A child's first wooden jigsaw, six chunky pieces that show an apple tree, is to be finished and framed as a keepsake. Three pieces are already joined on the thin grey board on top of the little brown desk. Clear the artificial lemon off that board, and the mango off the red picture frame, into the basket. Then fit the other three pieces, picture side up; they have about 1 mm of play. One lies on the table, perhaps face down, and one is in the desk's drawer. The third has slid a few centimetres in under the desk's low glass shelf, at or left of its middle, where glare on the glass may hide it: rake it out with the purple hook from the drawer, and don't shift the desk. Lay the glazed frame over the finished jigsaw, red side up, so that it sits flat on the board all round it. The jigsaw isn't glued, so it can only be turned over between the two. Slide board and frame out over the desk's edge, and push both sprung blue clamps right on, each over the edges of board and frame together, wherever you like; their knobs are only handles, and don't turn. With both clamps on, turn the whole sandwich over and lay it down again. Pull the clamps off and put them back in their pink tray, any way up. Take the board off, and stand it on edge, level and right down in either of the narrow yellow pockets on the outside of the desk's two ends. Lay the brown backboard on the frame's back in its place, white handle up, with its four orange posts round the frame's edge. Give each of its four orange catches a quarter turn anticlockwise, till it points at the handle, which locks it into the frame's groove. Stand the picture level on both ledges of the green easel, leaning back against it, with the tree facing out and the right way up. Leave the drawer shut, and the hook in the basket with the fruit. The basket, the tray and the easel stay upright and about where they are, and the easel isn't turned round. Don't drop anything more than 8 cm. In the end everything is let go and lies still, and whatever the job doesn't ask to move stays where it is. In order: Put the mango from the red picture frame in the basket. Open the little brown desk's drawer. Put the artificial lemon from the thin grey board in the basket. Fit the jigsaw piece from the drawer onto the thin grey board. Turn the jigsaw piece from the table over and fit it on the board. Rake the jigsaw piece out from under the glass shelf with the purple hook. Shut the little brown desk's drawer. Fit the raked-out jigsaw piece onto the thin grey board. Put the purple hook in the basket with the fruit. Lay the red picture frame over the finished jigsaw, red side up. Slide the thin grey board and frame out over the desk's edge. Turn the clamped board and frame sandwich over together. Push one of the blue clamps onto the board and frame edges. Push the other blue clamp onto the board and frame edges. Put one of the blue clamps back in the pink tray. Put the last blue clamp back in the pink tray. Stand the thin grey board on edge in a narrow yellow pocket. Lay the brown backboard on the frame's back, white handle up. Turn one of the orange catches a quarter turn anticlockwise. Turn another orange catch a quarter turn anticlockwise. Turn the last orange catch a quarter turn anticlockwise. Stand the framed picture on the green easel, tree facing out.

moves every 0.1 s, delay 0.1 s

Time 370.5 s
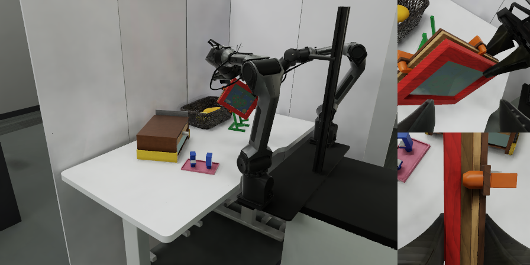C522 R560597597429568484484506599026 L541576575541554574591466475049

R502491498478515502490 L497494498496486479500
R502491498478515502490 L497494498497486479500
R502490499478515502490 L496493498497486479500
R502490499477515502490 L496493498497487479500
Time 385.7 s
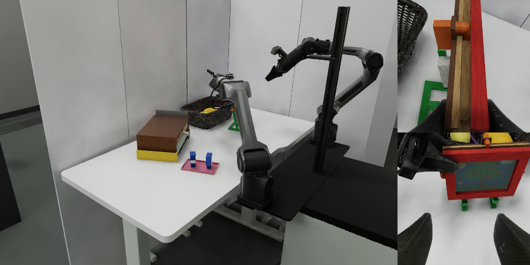C522 R582585623438570534548500588050 L550616638546555569589474462025

L499498501
L500498501
L500498501
hold
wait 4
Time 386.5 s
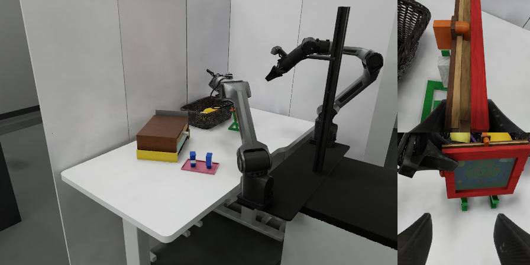C522 R582585623438570534548500588050 L549616638546555570589474462025

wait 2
L498503501
L496507502501499500490
L495511502502499500490
L493515502
L494514500
L496512499
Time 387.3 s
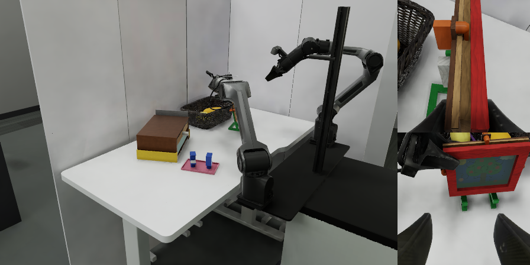C522 R582585623438570534548500588050 L548617639545554572589476462025

L498510499
L501512498
L503514498
L503513498
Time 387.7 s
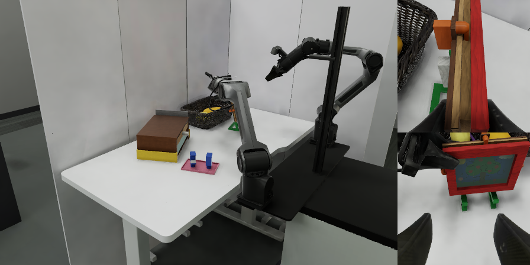C522 R582585623438570534548500588050 L548618639544553572590476463025

L503513498
L504514498
L505516498
L505517498
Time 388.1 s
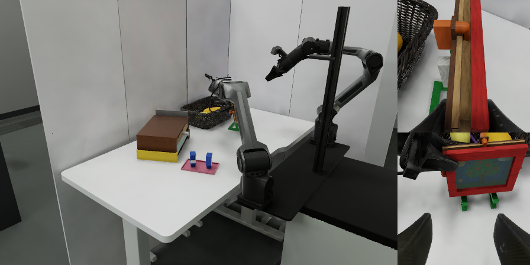C522 R582585623438570534548500588050 L548619639544553572590476463025

L504515498
L504512498
L503510498
L503509498
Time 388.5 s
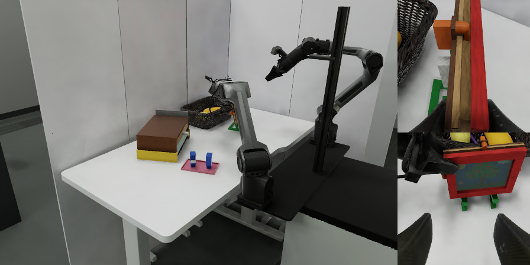C522 R582585623438570534548500588050 L548621639544553572590476463025

L503509498
L503510498
L503509498
L502506498
L502502499
hold
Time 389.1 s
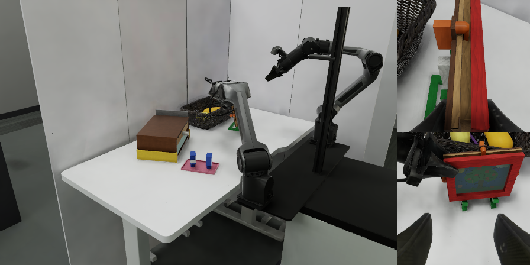C522 R582585623438570534548500588050 L549624638545554571589475463025

hold
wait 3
L500499500500501500525
L500499500500501500525
L500500500500501500521
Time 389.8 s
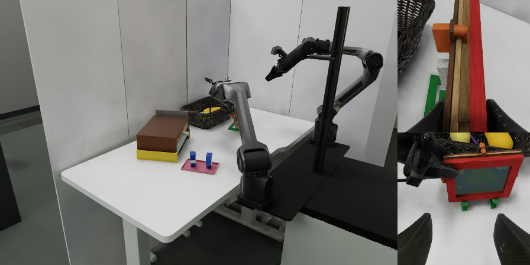C522 R582585623438570534548500588050 L549622638545553572589475463038

L500507497
L500512496
L500512497
L495506490
L490501484
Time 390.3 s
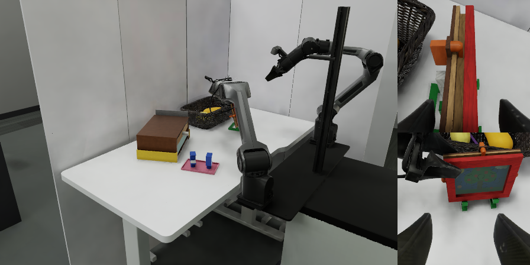C522 R582585623438570534548500588050 L549620639545552573589475463049

L486494479
L483484478
L481475474
L480471470
